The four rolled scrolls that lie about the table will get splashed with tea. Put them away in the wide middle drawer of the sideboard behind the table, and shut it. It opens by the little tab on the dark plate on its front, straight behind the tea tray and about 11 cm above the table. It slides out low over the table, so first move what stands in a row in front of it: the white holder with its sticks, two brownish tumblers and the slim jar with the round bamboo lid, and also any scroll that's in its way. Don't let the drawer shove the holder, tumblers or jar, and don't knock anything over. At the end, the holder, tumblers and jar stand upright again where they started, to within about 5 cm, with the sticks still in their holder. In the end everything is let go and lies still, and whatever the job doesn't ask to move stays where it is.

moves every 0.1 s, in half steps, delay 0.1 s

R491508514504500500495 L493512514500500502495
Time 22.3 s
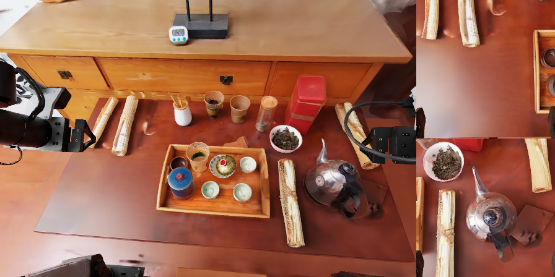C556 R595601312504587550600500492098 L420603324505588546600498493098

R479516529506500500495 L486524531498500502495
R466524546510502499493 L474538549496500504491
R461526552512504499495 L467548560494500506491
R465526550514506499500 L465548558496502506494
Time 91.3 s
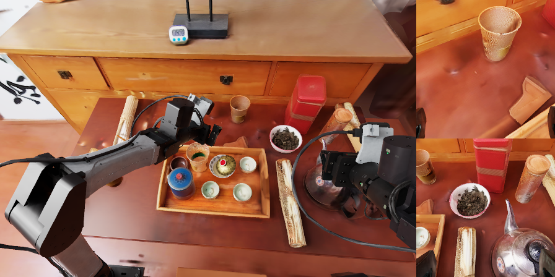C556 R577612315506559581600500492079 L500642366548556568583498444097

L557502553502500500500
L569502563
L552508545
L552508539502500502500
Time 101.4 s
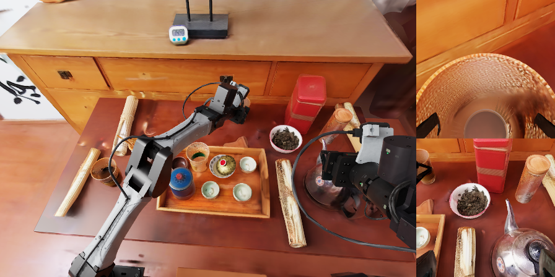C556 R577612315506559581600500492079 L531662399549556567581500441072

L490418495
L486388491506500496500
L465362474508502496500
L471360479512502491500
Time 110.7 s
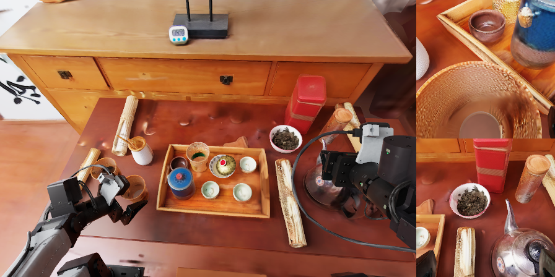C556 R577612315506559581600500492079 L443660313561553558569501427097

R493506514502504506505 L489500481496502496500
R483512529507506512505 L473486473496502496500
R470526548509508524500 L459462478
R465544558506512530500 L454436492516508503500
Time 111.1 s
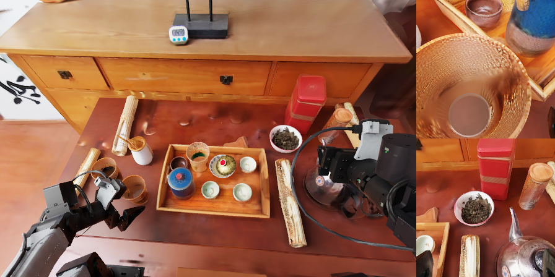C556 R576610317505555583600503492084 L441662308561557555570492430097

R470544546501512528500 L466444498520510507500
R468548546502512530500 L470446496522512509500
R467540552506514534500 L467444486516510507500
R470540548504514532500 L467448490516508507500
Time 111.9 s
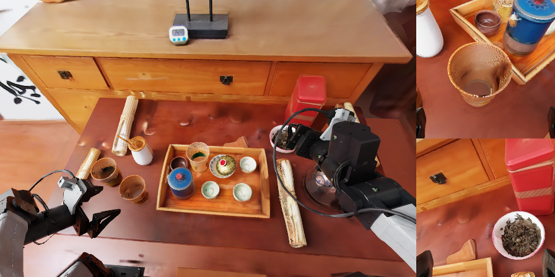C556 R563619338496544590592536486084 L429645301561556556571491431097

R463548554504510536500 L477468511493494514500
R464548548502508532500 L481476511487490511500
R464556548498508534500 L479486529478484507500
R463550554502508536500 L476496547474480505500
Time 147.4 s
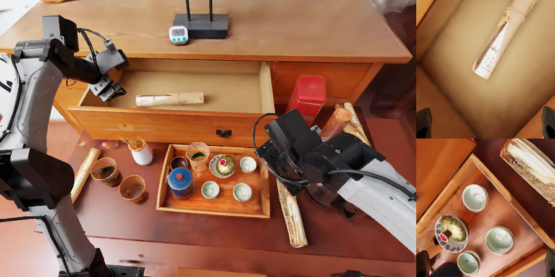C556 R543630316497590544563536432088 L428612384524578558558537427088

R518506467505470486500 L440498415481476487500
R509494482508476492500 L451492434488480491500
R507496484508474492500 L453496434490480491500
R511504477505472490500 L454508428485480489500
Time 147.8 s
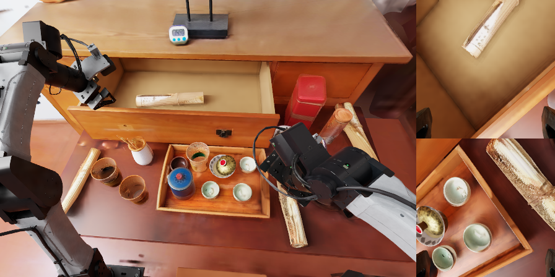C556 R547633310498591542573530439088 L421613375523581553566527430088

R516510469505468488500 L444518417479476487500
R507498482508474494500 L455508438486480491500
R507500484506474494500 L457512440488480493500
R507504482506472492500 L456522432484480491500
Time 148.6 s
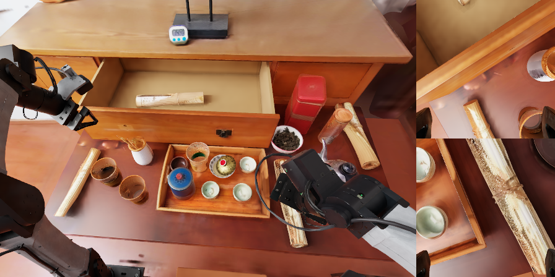C556 R554641299501592538589517457088 L408621357521588542581509442088

R513516473502468492500 L448538427482476493500
R505506484504474496500 L461528442486482495500
R503506484502472496500 L463532442484480495500
R507510480502470494500 L461536438484480495500
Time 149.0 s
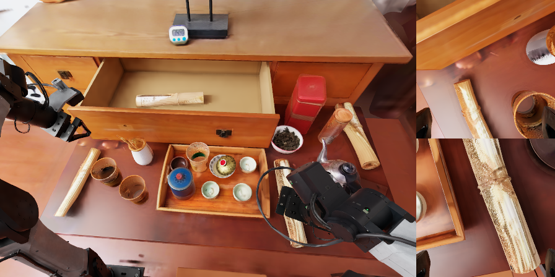C556 R557646294502593536594511468088 L401627350520591536586501449088

R513518473500468492500 L452548428480476495500
R505508484502474496500 L461534442484480497500
R505506486502474496500 L463536444484480499500
R507510484502474496500 L459544440482478499500
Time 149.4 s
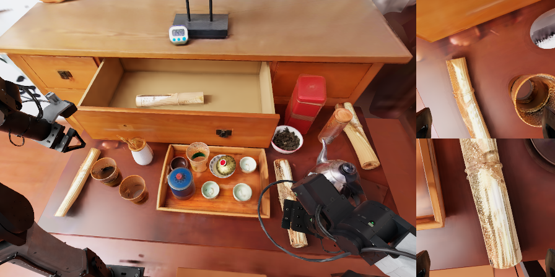C556 R560650288502594534598505480088 L396634343521593530590493457088

R511516477500470494500 L448556433478476499500
R505508488502476498500 L457540446482480503500
R502502496502482500500 L461540452484482503500
R498498500504486502500 L466544454482482503500
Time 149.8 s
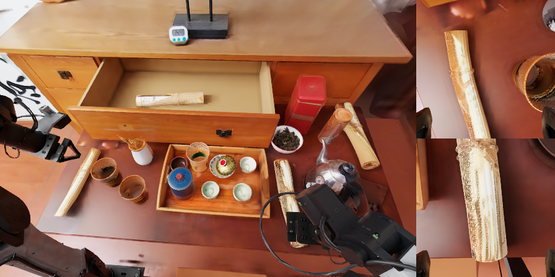C556 R563654284503595532600500491088 L391640336521595525593488466088

R498496500504488502500 L463548448482482501500
R498496502504490502500 L465544452482484501500
R496494504504492504500 L470540457484486501500
R494494506504494504500 L478534465486488501500
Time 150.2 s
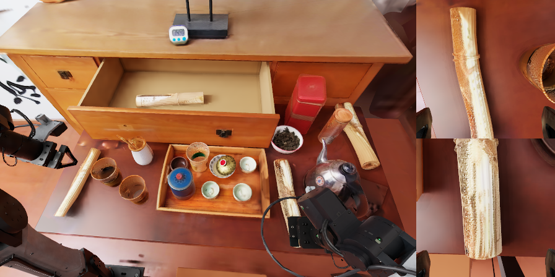C556 R564655282503595531600498497088 L386645332519596521596487474088

R492490508504496506500 L480536467486490501500
R493490510504498506500 L482536467486490499500
R493488510504498506500 L482536467484490499500
R493488510504498506500 L482536467484490499500
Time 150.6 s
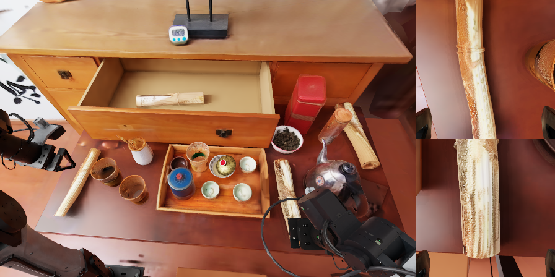C556 R564656282503595531600497499088 L384647330518596520596487477088

R493488510504498506500 L482534467486490499500
R493488510504500506500 L482534467486492499500
R491488510504500506500 L486530471488492501500
R491488510506500506500 L491526474488494501500
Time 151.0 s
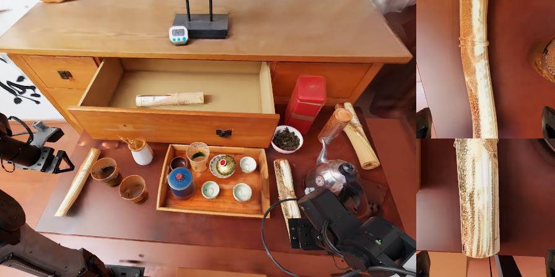C556 R564656281503595531600497499088 L383649329518597518597486480088

R491488512506500506500 L493522474488496501500
R491488512506500506500 L493520476490496501500
R491488510506500506500 L493520476490496499500
R491488510506500506500 L493520476490496499500
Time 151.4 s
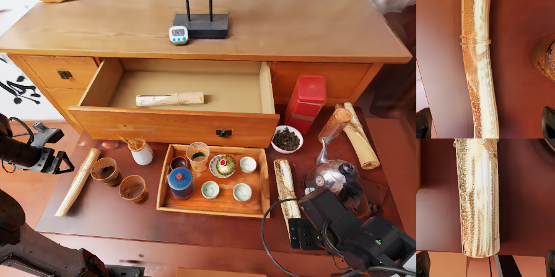C556 R564656281503595531600497499088 L382650329517597517597486481088

R491488512506500506500 L493520476490496499500
R491488512504500506500 L493520476490496499500
R491488512504500506500 L493518476490496499500
R491488512506500506500 L493518476490496499500
R491488512506500506500 L493518476490496499500
R491488510506500506500 L493518476490496501500
R491488510504500506500 L493518476492496500500
R491488512504500506500 L497516478492496498500
R491488512506500506500 L497514482492498498500
R491488512506500506500 L497512484494498500500
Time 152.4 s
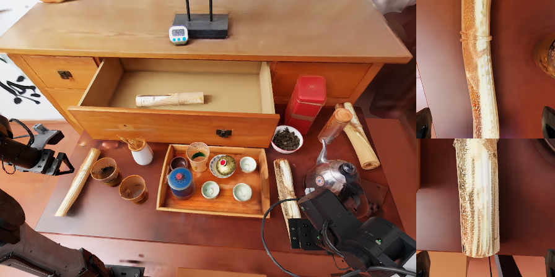C556 R564656281503595531600497499088 L382651328517597516597486481088

R491488512506500506500 L495512484494498500500
R491488512506500506500 L497512484494498500500
R491488512506500506500 L497510484494498500500
R491488512506500506500 L497512484494498500500
R491488510504500506500 L495512484494498500500
R491488510504500506500 L497512484494498500500
R492488508504500506500 L497510484494498500500
R492490508504500506500 L497510484494498500500
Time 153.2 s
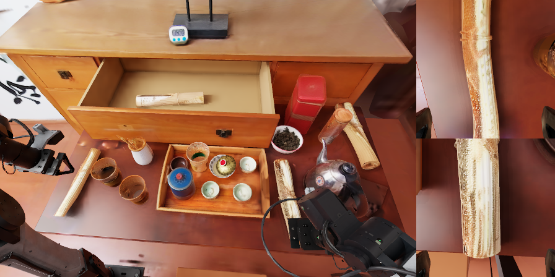C556 R564656282503595531600497500088 L382651328517597516597486481088

R495490510504500504500 L497512484494498500500
R495490510 L497512484494498500500
R494490508 L497512484494498500500
R495510518 L497530488494492500493
R495530526504498504500 L497550490494486498493
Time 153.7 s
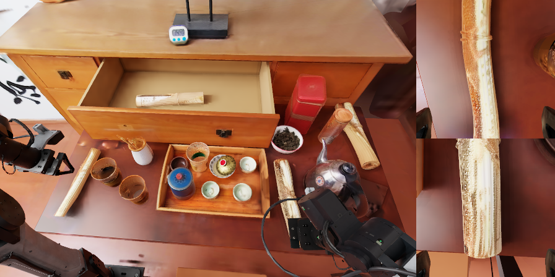C556 R564655282502595532600498499088 L382651328517597516597486482086

R501560526 L500570496494482498489
R505574518494494498500 L504578498494482498492
R505560510494494498500 L506564494492486496500
R502548506494494498500 L510554491492490496500
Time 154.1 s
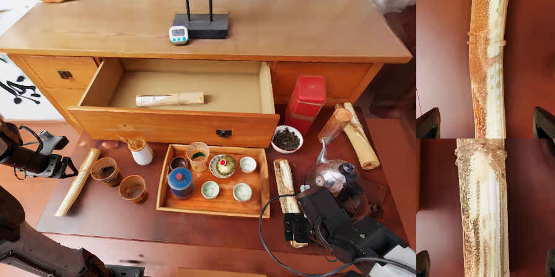C556 R563664287500594535600500499088 L381661328516597517598486489074

R501542510498494500500 L508548498496494498500
R500538508 L510544497494496498500
R502534504496496498500 L514542497494498498500
R500528504 L514536499
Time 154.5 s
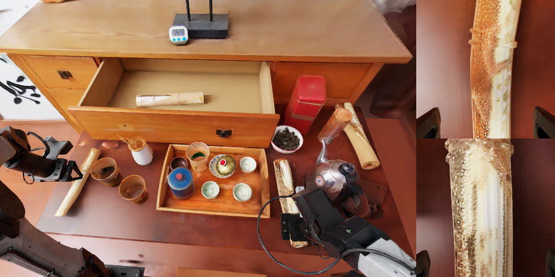C556 R564671289500594534600500500088 L381668329516597517599485493074

R500524504 L514532497
R502520504 L512528495
R502518504 L512526495
R500518504 L512526497
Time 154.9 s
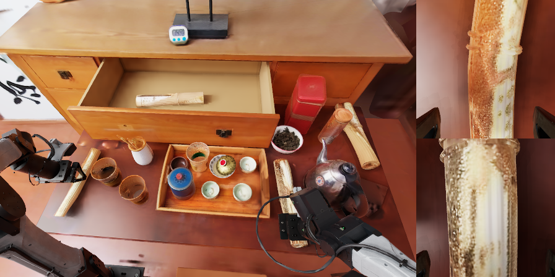C556 R564674290501594534600499501088 L382672329515597517599485493074

R500518502 L512526497
R500514502 L512524495
R502510500 L512518493
R500506500 L510512493
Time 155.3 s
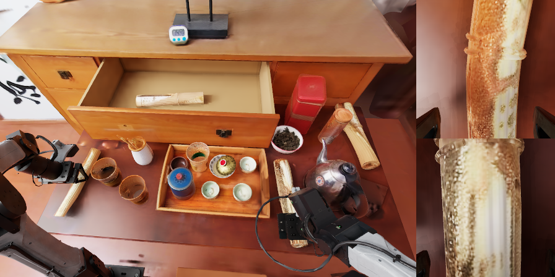C556 R564676291501594534600499501088 L382674330516597517599485494074

R500506500 L510510495
R500504500 L508510496
R500504500498500502493 L508510496496502500493
R500504500498500502493 L508510496496502500493
R500504500498498502486 L508510496496502500486
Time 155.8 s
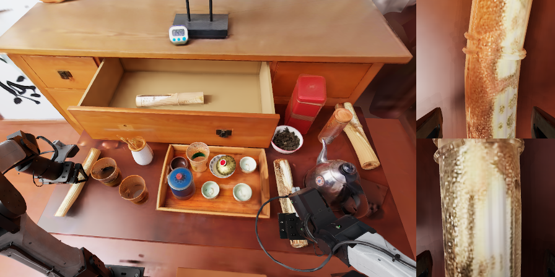C556 R564676291501594533600499501083 L382674329516597517599485494069

R500504500498498500486 L508510496496502500486
R500504500498498500486 L508510496496502500486
R500504500498500500486 L506508496496502500486
R500504500498500500486 L504506496498500500486
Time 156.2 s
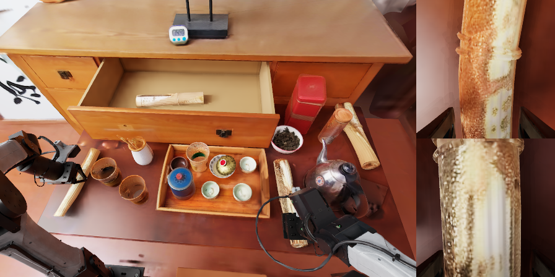C556 R564676291500594533600499501065 L383675329516597516599485493051

R500504500498498500486 L502502498498500500486
R500502500500498500486 L502502496498500500486
R500502500500498502486 L502502498498500500486
R500504500498500500486 L502502498498500500493
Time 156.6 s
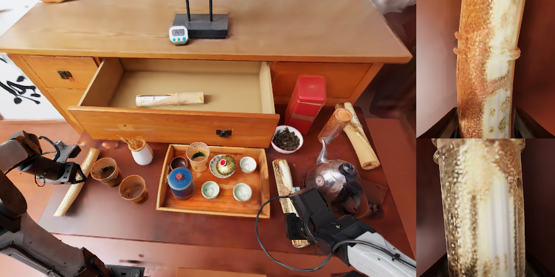C556 R564676290501594533600499501049 L383675329516597516599485493043

R500504500498500500493 L502502498498500500493
R500502500500500502493 L502502498498500500493
R500502500500500502493 L502502498
hold
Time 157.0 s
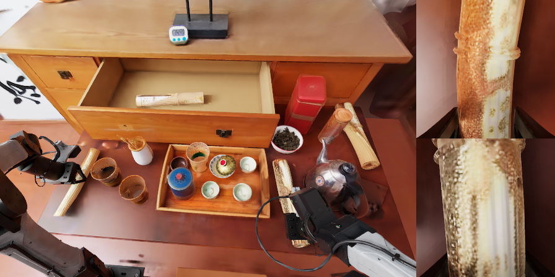C556 R564676290500594533600499501049 L383675329516598516599485493043

L502502498
hold
hold
hold
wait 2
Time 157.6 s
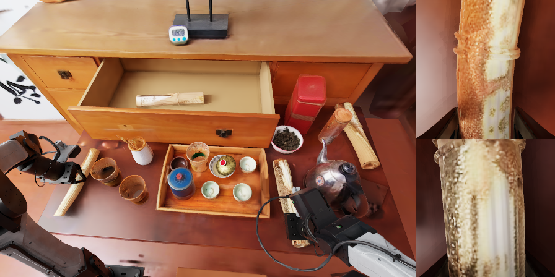C556 R564676291500594533600500501049 L383675329516598516599485493043

R500482500 L502482498
R500462498 L502462496500502500490
R502432496502496498490 L502432496504506502490
R500404502508492500490 L496402500510510507490
R498382500518482499490 L494366504523520513490
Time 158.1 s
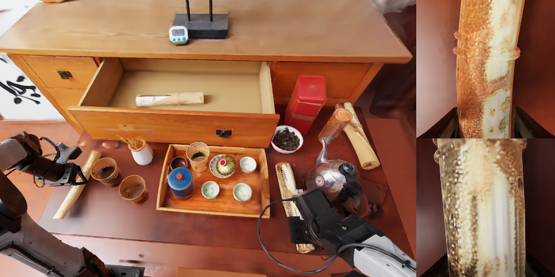C556 R566673286502596528600498502049 L386673326520598510598481494043

R502370492526472499490 L492340508533528518490
R494380496530462494490 L500334508541538522490
R484392509532456490490 L508338508543544522490
R475412525527454487490 L517358517539546520490
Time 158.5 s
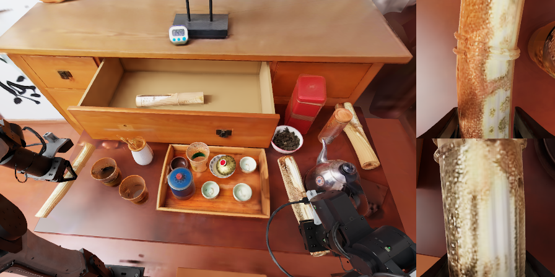C556 R566656283498593537599497514049 L387654323516598515597487481043

R474430533525456485490 L523372527537546520490
R476444531521464485490 L526396531533540516490
R472448537521466485490 L534400536531540514490
R466446546523466487490 L536398544533540514490
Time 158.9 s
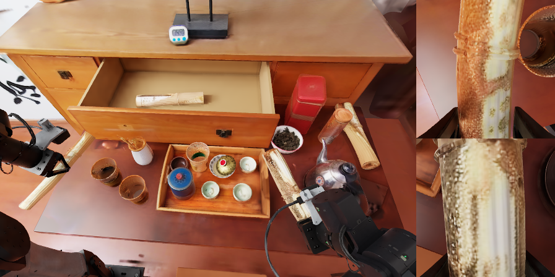C556 R562649286494589544593489534049 L391639325512597522592498461043

R468446544523468487490 L536404544533536514490
R466448544523468487490 L541406548531534514490
R464448546525468487490 L545408552529534517490
R464450546525468487490 L545410554529534517490
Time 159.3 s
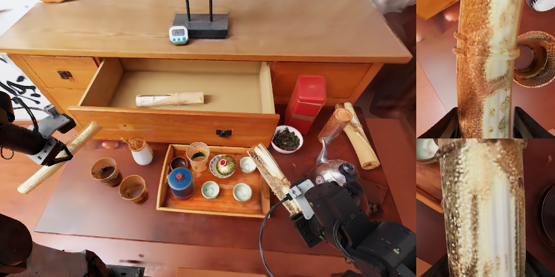C556 R558645291491586551586481547049 L397630332511595529584507446043

R464452544523470485490 L543420556525532517490
R462452544523470485490 L539428558523530517490
R460448548525470485490 L539436562521530517490
R460448546527470485490 L539442564519530517490
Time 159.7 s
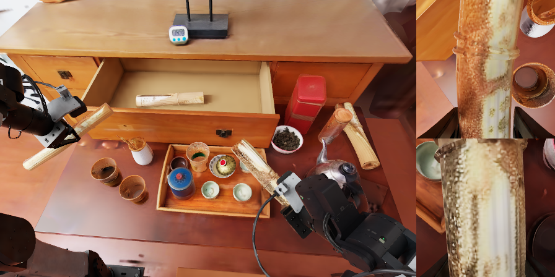C556 R552643297489582556576471558049 L405620341509592538572520434043

R460450546525470485490 L542444568519530519490
R460450546525470483490 L542446570519530519490
R470456536521478487490 L526456547515522515490
R470456534521478487490 L526460547515520513490
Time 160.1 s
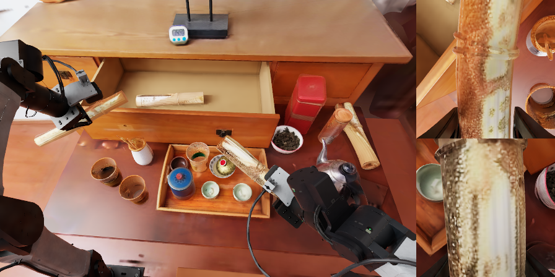C556 R547640304486578562565460565049 L413616353509590542560529425043

R466454538523478487490 L531458556517522515490
R458452544523476487490 L544456570519528517490
R466456534519480489490 L533464552515522513490
R466454534521480487490 L531468552515522513490
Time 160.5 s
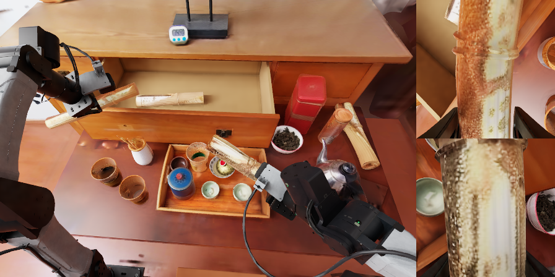C556 R543639308484574565556452568049 L418613361508589545550535421043

R462452538523480487490 L533470558517522515490
R456450544525478485490 L544472570519526517490
R466456536521482489490 L535476554515522513490
R466456534521482487490 L531482554515522511490
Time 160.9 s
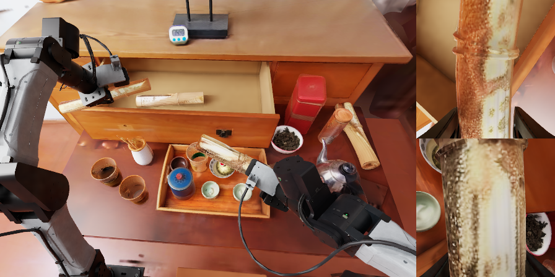C556 R539637313482570569546444569049 L425613370508588547539541418043

R462452538523480487490 L533486558517522511490
R456452544525478485490 L543492566517526513490
R464454534521482487490 L535490552515522511490
R462456534521482485490 L533500550514520509490
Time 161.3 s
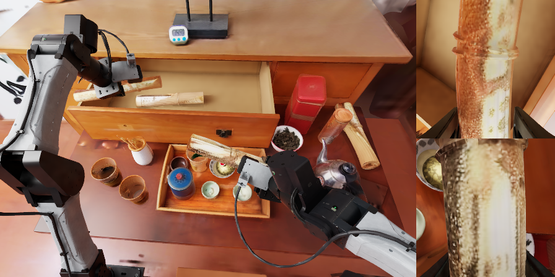C556 R534635319479565573534434567049 L433616381509586550526546415043

R458452538523482485490 L533504552514520509490
R452450545527480485490 L541512556514522507490
R462454532521484487490 L534508544512518505490
R463456530521486485490 L530516537512518505490
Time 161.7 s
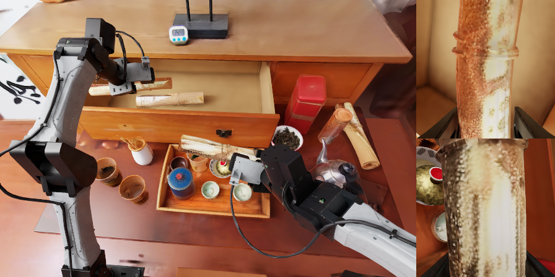C556 R530633324477560577522426564049 L439622389510585551516549415043

R460454534523484487490 L530518537514518505490
R456452540525484485490 L536538532510520505490
R464458532519486487490 L529534519504516504490
R469460526517490489490 L527544517502516504490
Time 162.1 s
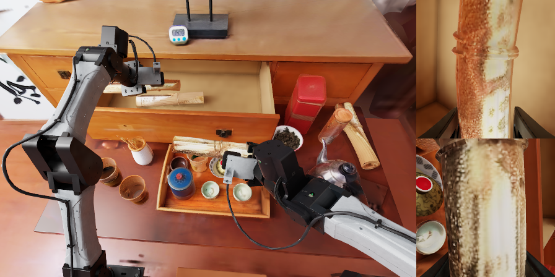C556 R526631329475555580511420559049 L445628395512582555509555417043

R469458522518492493490 L527556519504516502490
R469456522518492495490 L533570518502518502490
R473460517514494497490 L528556507498516500490
R477462513510496497490 L529550513502516500490
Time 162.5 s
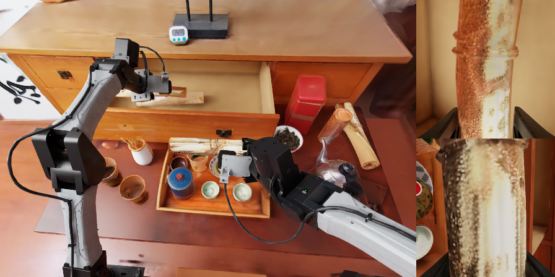C556 R524630331474552581504416555049 L449639398514582555503556417043

R481464511508498502490 L529554521504516498490
R480462509508498504490 L533570520502516498490
R482466507508500504490 L529558511498514498490
R482466507506500504490 L527554515498514498490
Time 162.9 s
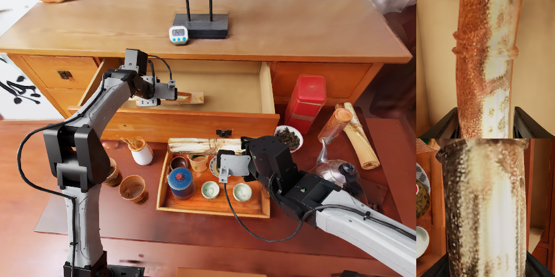C556 R523630332474552582502416554049 L452649402516581556499557418043

R482466507506500504490 L523538527504512496490
R482466507506500504490 L522532531506512496490
R482466507506500504490 L520522533504512496490
R482468507506500504490 L520500535508510496490
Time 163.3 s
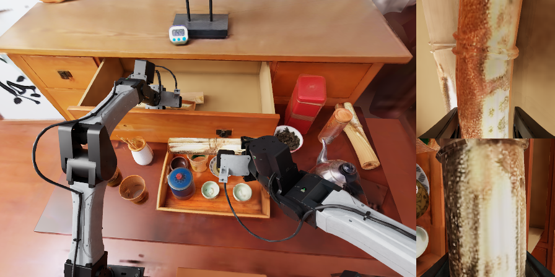C556 R523629332474552582502416554049 L454660404517583554496555417043

R482468507506500504490 L520498533506510494490
R482468507506500504490 L517502523504510494490
R482468507506500504490 L517504521502508496490
R482468507506500504490 L515504517502508496490
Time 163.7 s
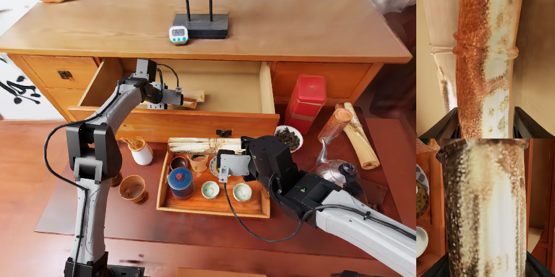C556 R523629332474551582502416553049 L456660409518581556496557418043

R486474505506500504490 L515504519502508496490
R494486502 L513502515502508496490
R498496502 L511496517504508496490
R498496502 L509498518504508496490
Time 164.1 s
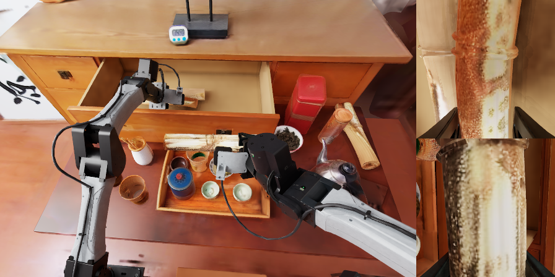C556 R521626333473549583503414551048 L456662411518581555496557418043

R498496502 L509496516504506496490
R498496502 L507496510502506498490
R498496502 L506496506502506498523
R498496500 L504496506502506498523
